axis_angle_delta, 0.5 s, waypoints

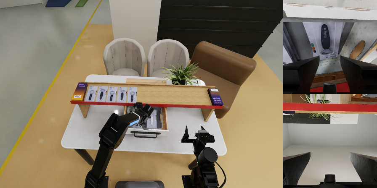R 245 -271 351, 100 -3 -3, 3 100 -2, 84. L 416 53 180, 53 20 -83, -8 98 18, 41. Camera -116 57 1095, 63 -4 -77, -2 -100 3

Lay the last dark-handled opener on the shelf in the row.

right position: 0.0 0.0 0.0
left position: -1.5 0.2 -3.3; rotation: -0.98 0.18 0.04 10.2; gripper: 4.2
